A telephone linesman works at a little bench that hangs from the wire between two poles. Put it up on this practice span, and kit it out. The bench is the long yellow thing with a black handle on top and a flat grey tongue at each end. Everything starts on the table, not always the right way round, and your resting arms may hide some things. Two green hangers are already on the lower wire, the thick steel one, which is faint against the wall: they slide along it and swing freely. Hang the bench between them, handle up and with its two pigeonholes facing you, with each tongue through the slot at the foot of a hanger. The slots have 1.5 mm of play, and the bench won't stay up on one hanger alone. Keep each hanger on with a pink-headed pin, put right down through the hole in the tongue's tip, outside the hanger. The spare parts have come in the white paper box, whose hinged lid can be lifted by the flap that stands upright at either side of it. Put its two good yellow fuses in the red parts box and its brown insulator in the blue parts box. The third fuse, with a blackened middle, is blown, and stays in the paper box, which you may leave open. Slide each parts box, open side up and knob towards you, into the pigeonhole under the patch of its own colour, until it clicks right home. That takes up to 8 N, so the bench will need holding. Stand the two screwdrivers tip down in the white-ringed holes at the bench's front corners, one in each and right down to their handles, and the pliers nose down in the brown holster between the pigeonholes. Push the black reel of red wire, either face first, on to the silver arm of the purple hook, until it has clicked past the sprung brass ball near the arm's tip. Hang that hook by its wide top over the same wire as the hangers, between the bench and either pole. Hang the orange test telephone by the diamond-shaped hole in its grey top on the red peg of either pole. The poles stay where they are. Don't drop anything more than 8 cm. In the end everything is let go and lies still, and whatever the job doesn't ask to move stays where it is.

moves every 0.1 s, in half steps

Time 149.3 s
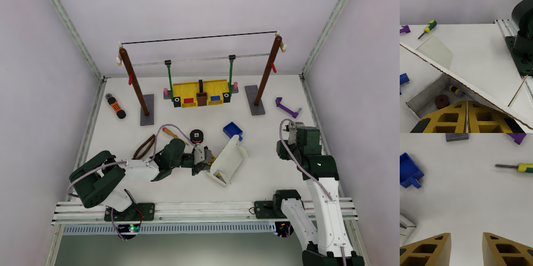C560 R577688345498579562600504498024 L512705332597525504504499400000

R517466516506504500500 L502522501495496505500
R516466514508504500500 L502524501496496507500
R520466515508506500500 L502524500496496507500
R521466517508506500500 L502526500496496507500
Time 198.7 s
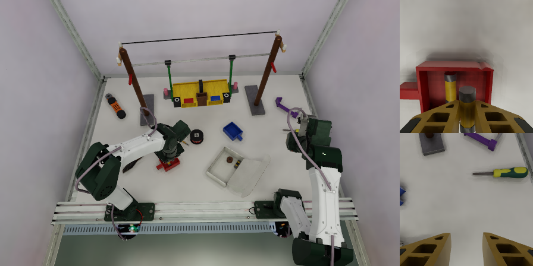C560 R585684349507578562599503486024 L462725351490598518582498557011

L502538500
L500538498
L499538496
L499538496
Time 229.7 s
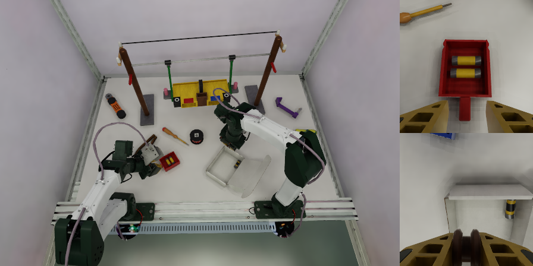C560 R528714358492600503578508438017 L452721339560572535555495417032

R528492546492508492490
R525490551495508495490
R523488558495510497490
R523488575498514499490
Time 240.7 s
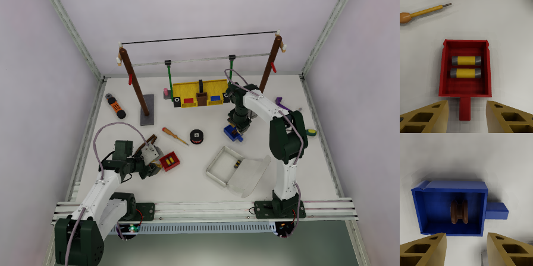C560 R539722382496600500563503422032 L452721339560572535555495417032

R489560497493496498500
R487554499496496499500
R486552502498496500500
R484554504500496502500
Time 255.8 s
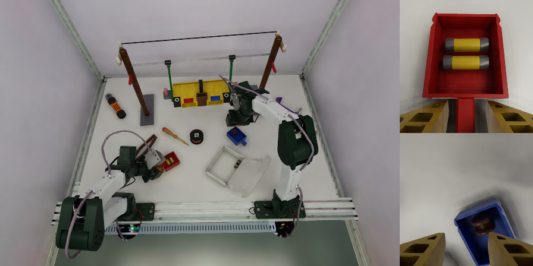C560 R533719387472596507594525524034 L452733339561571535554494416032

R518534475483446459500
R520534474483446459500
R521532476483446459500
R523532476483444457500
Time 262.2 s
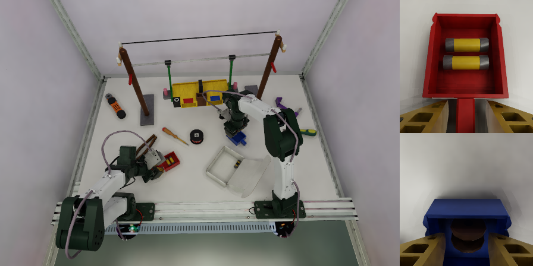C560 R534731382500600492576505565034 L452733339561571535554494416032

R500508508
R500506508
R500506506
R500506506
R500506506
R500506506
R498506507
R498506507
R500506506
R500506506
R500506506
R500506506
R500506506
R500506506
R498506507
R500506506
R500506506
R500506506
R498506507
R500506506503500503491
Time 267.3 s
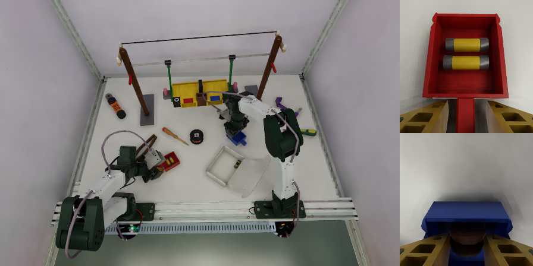C560 R534732383499600494576505565026 L452733339561571535554494416032

R493392514514500507490
R495386512515500509490
R497416497517500516490
R498452486518500522490
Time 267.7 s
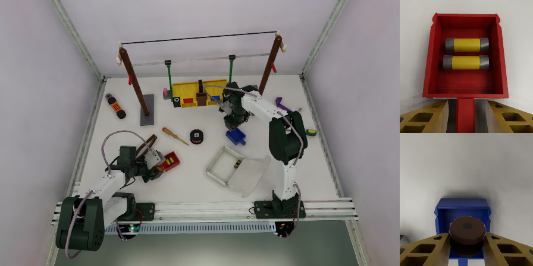C560 R533721385494600503576503565026 L452733339561571535554494416032

R498470486526498528490
R492472500536498536490
R483462521548496543490
R475454533555494546490
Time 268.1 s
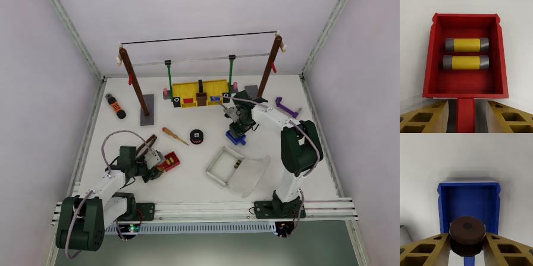C560 R536723379483598513577505563026 L452733339561571535554494416032

R473448538559492547504
R471446540561492546500
R473444538561492546490
R471438540561494546490
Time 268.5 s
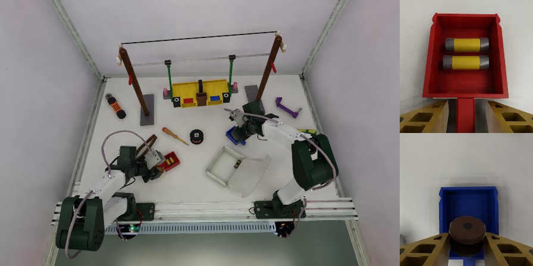C560 R537723378468589532577505564026 L452733339561571535554494416032

R473436540562494548490
R473434540564494548490
R474438537561494546490
R474438537561494546490
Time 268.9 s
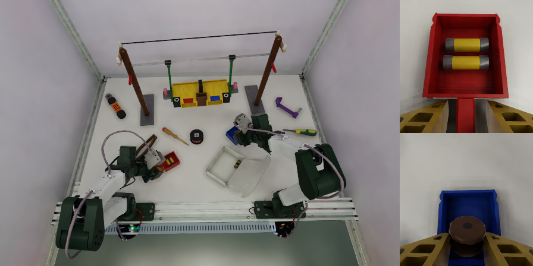C560 R538725377454575548576505565026 L452733339561571535554494416032

R476442535553494538504
R479442532545494530490
R481442530537494524493
R484450525530494519493
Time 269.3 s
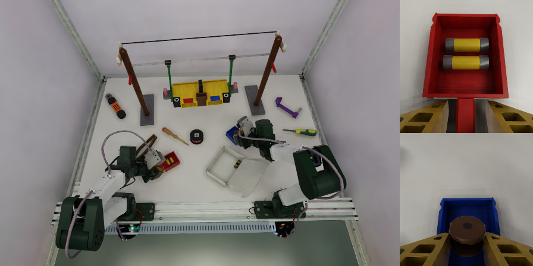C560 R538724378448563557576504565026 L452733339561571535554494416032

R486464518523496517493
R489472515520496513490
R491478513518496512490
R491480513516496513490
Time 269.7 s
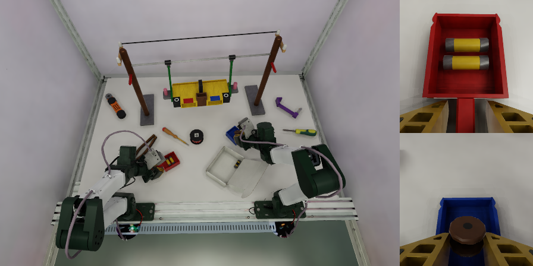C560 R538725377446559560576503565026 L452733339561571535554494416032

R489474513516496513490
R487470516515496511490
R487466516515496509490
R488466518513496509490
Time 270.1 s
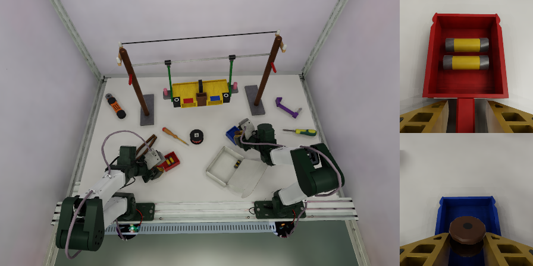C560 R538726377445558561576503565026 L452733339561571535554494416032

R487470516511496510504
R487470514510496508490
R487470514510496508493
R489472513510496508493
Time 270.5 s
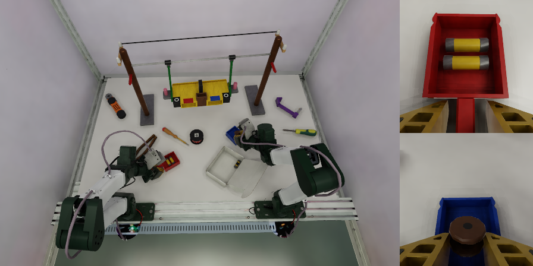C560 R538726377445557561576503565026 L452733339561571535554494416032

R489472513510496508493
R489472513510496508490
R489472513510496508490
R489472513510496508490
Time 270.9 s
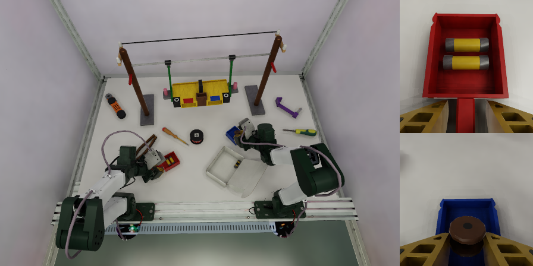C560 R538725377445556561576503565026 L452733339561571535554494416032

R489474513510496508490
R492478510507496504490
R494484510505498503490
R498488507
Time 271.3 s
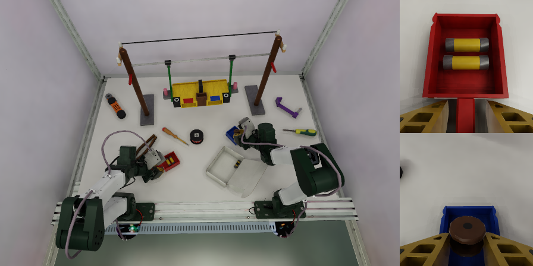C560 R537723378443554562575503566026 L452733339561571535554494416032

R498488507
R498488509504500501504
R498488509
R498488509504500501490
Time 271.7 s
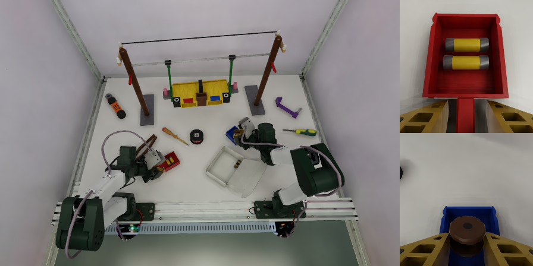C560 R537723378443554562575503566026 L452733339561571535554494416032

R498490507
R498490507
R498490507
R498492507
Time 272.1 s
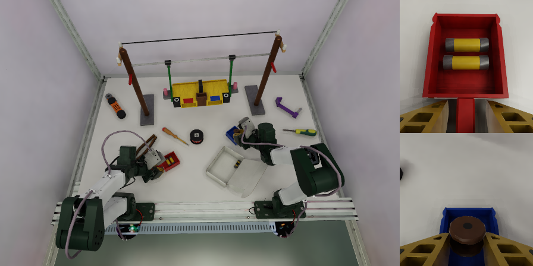C560 R537723378443553562575503566026 L452733339561571535554494416032

R498492507
R498492507
R498492507
R497492505
R500492506
R500492506
R497492505
R497492505
R500492506
R498492507
R497492505
R495480512497510495490
R492466517491520488490
R496484516483522484490
R505508505479522483504
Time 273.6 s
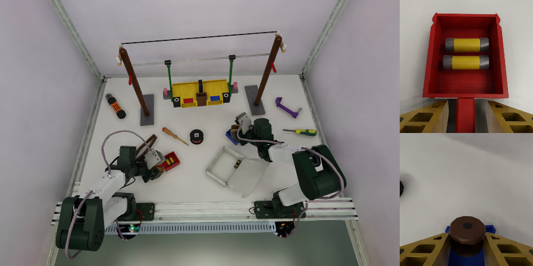C560 R534718381446555564577502564026 L452733339561571535554494416032

R519538495475520484500
R523550486478516485490
R517544485482510488490
R513536486489508490490
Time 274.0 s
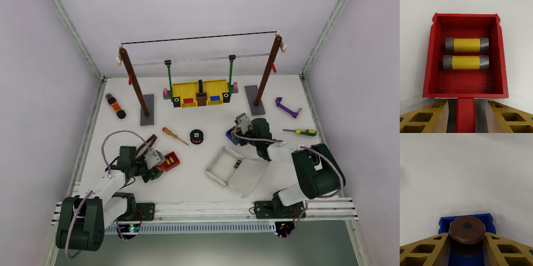C560 R536722381451561562581504559026 L452733339561571535554494416032

R511534485492506492490
R510538483492506492490
R510536489494504493490
R506528500499504494490
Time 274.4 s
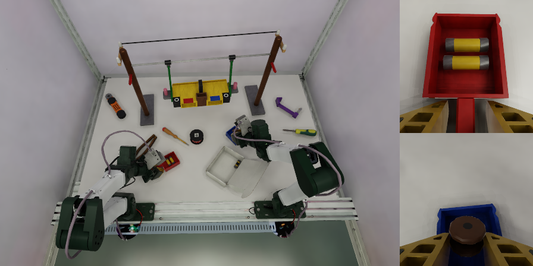C560 R536726380452563561581505559026 L452733339561571535554494416032

R505518503501504496490
R504512501503504495504
R506508499503504495500
R507510496500504494490
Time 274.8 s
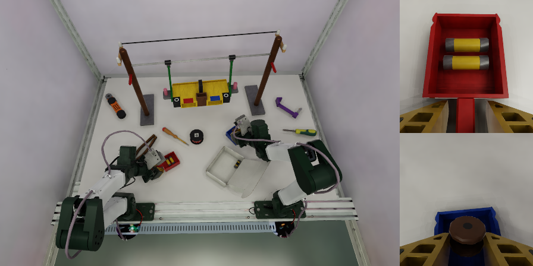C560 R536726381452562562581505559026 L452733339561571535554494416032

R509514494499504494490
R509514494499504494490
R509514494498504492490
R509514494498504492490
R509514494498504492490
R509514494498504492504
R509514494498504492490
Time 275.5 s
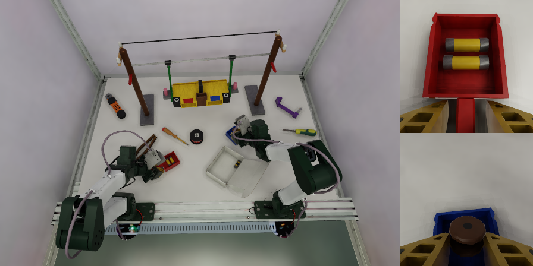C560 R536726381452562562581504558026 L452733339561571535554494416032

R506514492497504495493
R504512493497502497493
R503508495497502497493
R503506497
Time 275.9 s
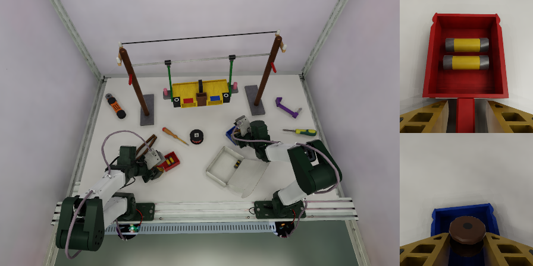C560 R536727380454563563582503557026 L452733339561571535554494416032

R503506497
R501506496
R501506496
R501506496
R501506496
R501506496
R501506496
R501506496
R501506496
R501506496
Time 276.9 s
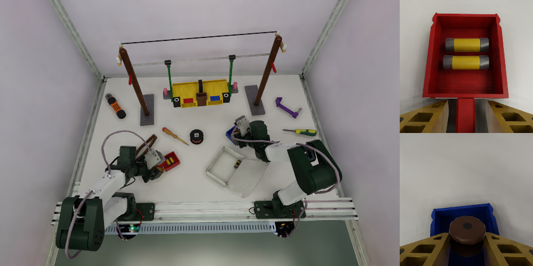C560 R536727380455563563582502557026 L452733339561571535554494416032

R501506498498500500514
R503504497498500500510
R501504498498500500506
hold
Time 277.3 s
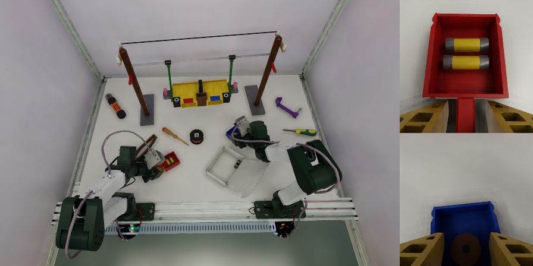C560 R536727380455564562582502557036 L452733339561571535554494416032

hold
hold
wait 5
R496472501502498501500 L500500500500500500468
R493442504505496503500 L500500500500500500468
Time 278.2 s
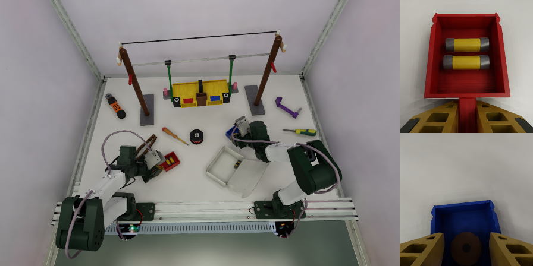C560 R537727380455565562582503557036 L452733339561571535554494416013

R489412507508494506500 L500500500500500500488
R487406514510494508500 L500500498500500500488
R474392519520488513500 L500500498500500500488
R465394515525482518500
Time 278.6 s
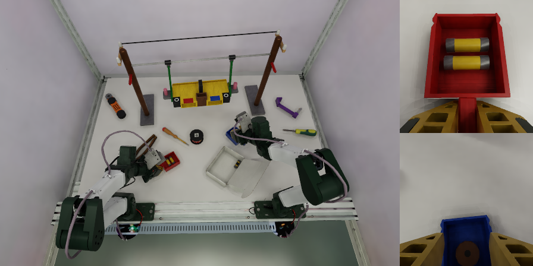C560 R535718380453561563581503558036 L452733339561571535554495416013

R462398512528478520500
R458414513528478522500 L501470504504500499490
R456430515526476522500 L501442510508500500490
R455442518527476524500 L503414518512498499490
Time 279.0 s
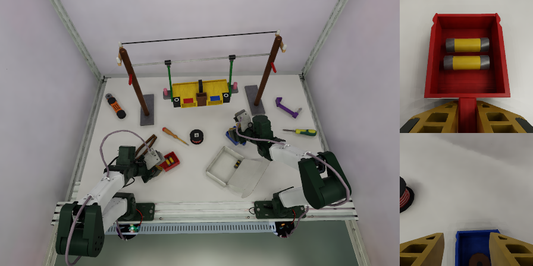C560 R531713380444555562576506564036 L452729339561570536554496416013

R461452516524480521500 L502422522510498499490
R457446517529478524505 L513430526510488498490
R451434517536474528505 L524436529507478496490
R454436514534478527500 L524444529507478496490
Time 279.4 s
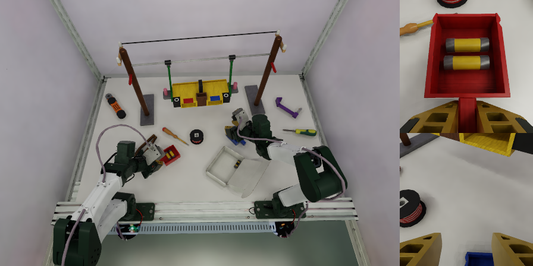C560 R527710382434545561570507571040 L455720341560568542557500418013

R450424515538474529500 L529454542508464492490
R445410518546472534500 L533472549508450490490
R443412519546472536500 L546462567513444486490
R444414516546474534500 L547450581518436483490
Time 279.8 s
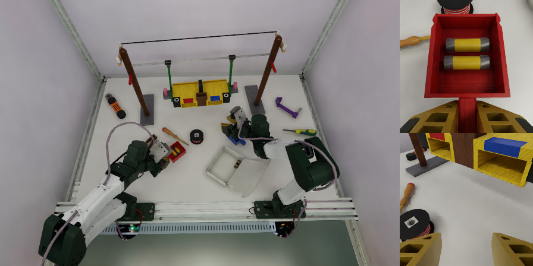C560 R521707384425530559563507577040 L462718344555568549567499426013

R458418513540478529500 L530450583519440485490
R469422508535484522500 L532440587522438482490
R476428504529488517500 L542424592528434479490
R480436503524490512500 L558412599533430475490
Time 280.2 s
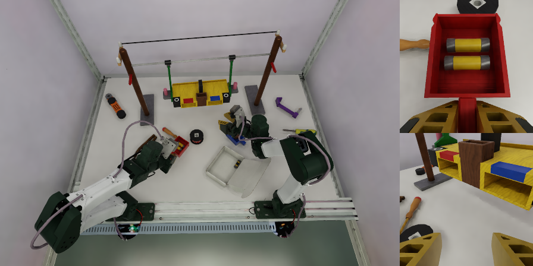C560 R519703385421519558559505580040 L468719350542568560582500443013

R482446503521490509500 L562410598534428473490
R484454502518492508500 L555414595534424473490
R484456502518492508500 L552416592534422473490
R486456502516492506500 L547424585533424477490
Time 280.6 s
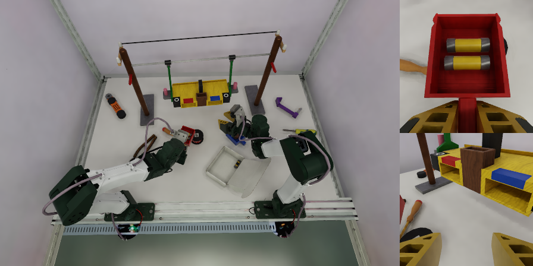C560 R519702385420518557559504581040 L478714359526562574595500467013

R486458502516492506500 L540434576532424481490
R486460502516492506500 L539438571531426484490
R486460502516494506500 L536446561528432487490
R486460503516494506500 L520456545522446490490
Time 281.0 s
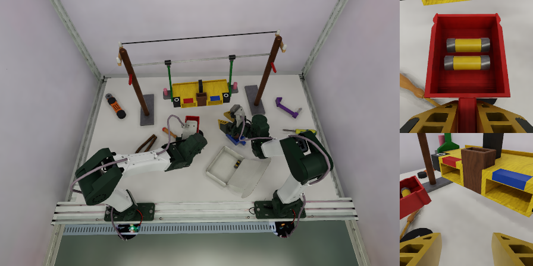C560 R519702385420517557559504581040 L488708368507554584600496494013

R486460503514494507500 L498470542517458494490
R486460503514494507500 L481482540514466498490
R486462503514494507500 L484488541511472501490
R486462503516494506500 L486488541511476503490
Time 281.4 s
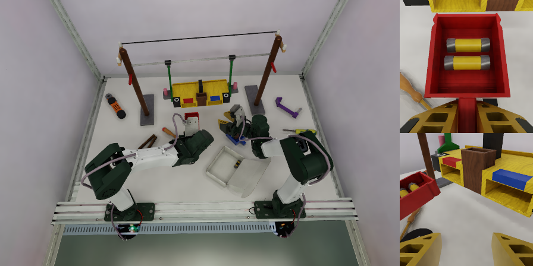C560 R519702385420517557559505581040 L488708372499553585600494505013

R486462503516494506500 L487488538511482503490
R486460503516494504500 L490488534511486503490
R488460503516494504500 L492490533509490504490
R488460503514494505500 L496490534509494504490
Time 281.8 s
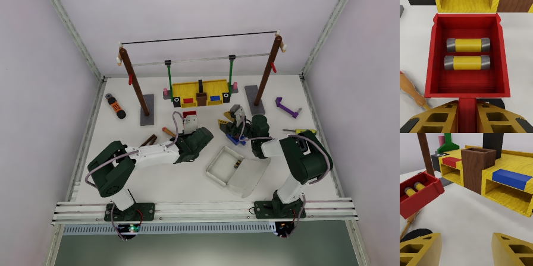C560 R519702385420517557559504581040 L486709375495554584599495509013

R486460503516494504500 L501490535509496504490
R486460503516494504500 L508488531509498502490
R486460502516494504500 L513486526510498499490
R488460503516494504500 L514482521510498499490
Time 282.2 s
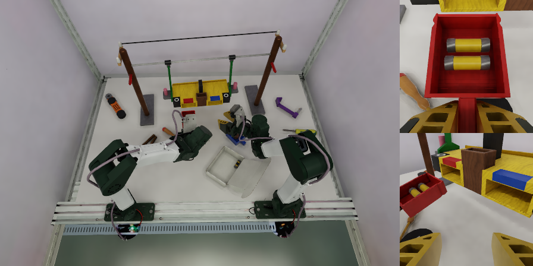C560 R518702385420517557558504581040 L485711376494555584600497509013

R488460503514494505500 L514478521512498499490
R488460503514494505500 L514480521510498499490
R488460503516494504500 L514480521510496498490
R488460503516494504500 L511480520512496497490
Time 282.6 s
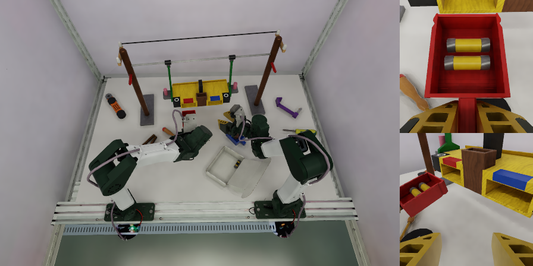C560 R518702385420517557558504581040 L485710377494554584600497509013

R488460503516494504500 L511482520510496499490
R488460503514494505500 L509484518510496499490
R488460503516494504500 L509484518510496499490
R488462503514494505500 L509484518510496499490
R488464503514494505500 L509484518510496499490
R488464503514494505500 L509484518510496499490
R490464502514494505500 L506484517510496499490
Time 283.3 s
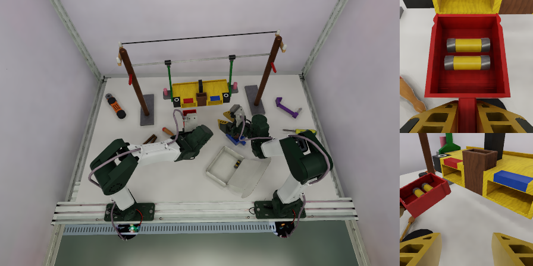C560 R518701385419517557558504581040 L486710377495554584600496509013

R490464502514496505500 L503484514508496500490
R491464504514496505500 L498486509508496500490
R491464504514496505500 L496490507507496502490
R491464504514496505500 L495492505505496503490
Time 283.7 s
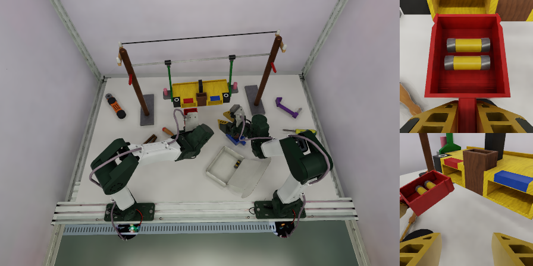C560 R518701385419517556558504582040 L487709378495553585599495509013

R491464504514496505500 L493494506505496503490
R491464504514496505500 L493494506505496503490
R490468502514496505500 L493494506505496503490
R494478500509496502500 L493494504505496503490
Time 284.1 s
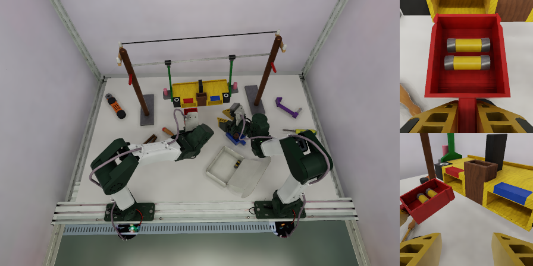C560 R517698386418513556557502582040 L487709378495552585600495508013

R496488499 L493494504505496503490
R498494499 L493494504505496503490
R500494500 L493494504505496503490
L493494504505496503490
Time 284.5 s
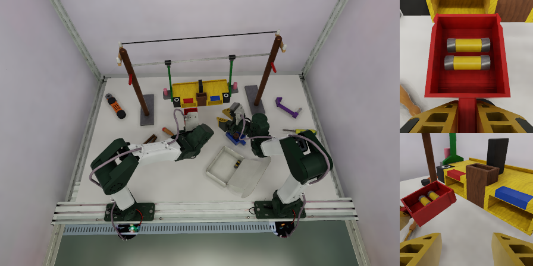C560 R517697385418512556556501583040 L487709378495552585600495508013

L493494504505496503490
L493496504
L494498501
hold
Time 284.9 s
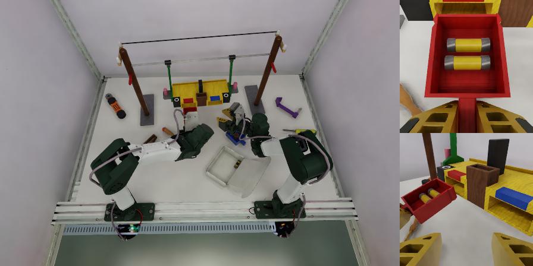C560 R517697385418512555556501583040 L487708379494550586599495510013

hold
hold
hold
R500474515501498496519 L499504502
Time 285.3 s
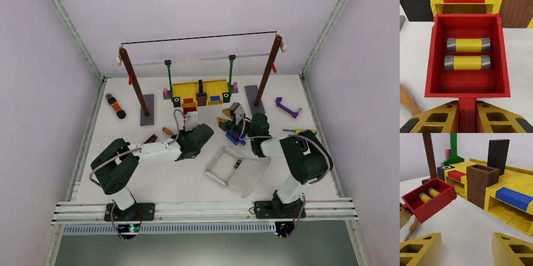C560 R517697386417512555556501583044 L487708379494550586599495510013

R499448527500498492519 L498504507
R495426538497496488511 L499504511502500500490
R499448529493496487500 L501504510
R496488540481496482500 L501504512
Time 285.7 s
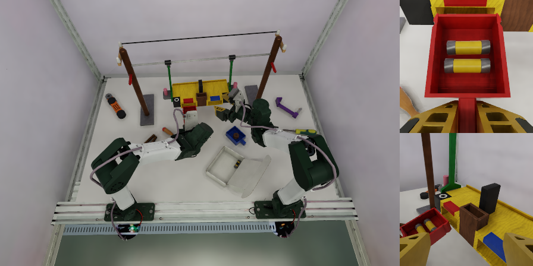C560 R514680391416509554553494584059 L486708380493549587599495510013

R487524555472494478500 L501506512
R484532558470494479500 L499506511
R478544566475494482500 L501504512
R471558565478494485500 L505502513500502498490
